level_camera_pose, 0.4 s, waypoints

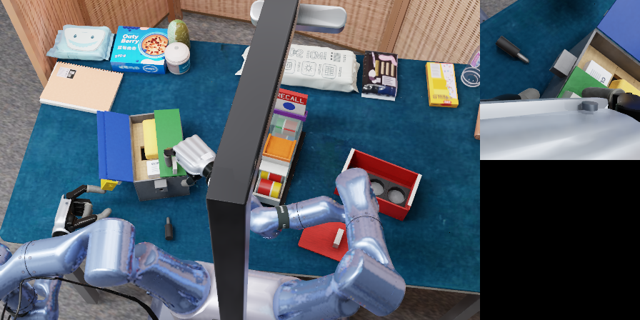R -156 1326 696, -53 84 -11, -60 -29 74, 46, tips -23 73 135, -29 137 135, -29 83 76, -47 87 73, -63 88 64. L -335 1331 620, 91 -19 38, -36 13 92, 48, tips 33 76 136, 38 142 134, 36 85 76, 53 87 71, 71 91 66. Camera 1463, 0 87 48, 100 0 0
R461831424447584489440471574046t500500500i500500500m500500500r500500500l500500500 L416833405591481538464513592048t500500500i500500500m500500500r500500500l500500500

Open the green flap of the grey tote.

R465828425427565479450471582053t500501500i500499500 L416833405591481538464513593054i500499500
